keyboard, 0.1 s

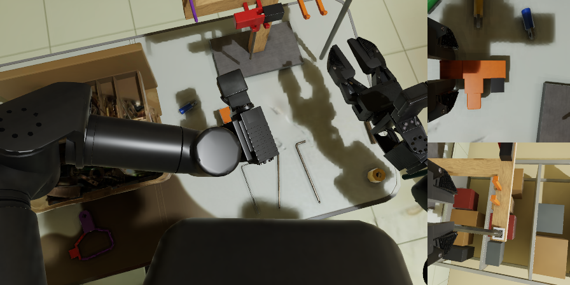R 276 617 354, -36 10 93, 93 -9 36, 26. L 55 772 197, -7 97 23, 93 -2 36, 26. Camera 780, 0 97 23, 100 0 0

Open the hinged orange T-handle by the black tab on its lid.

R> a2 f2 s5 i1 q1 x1 L> s1 e2 l1 x26
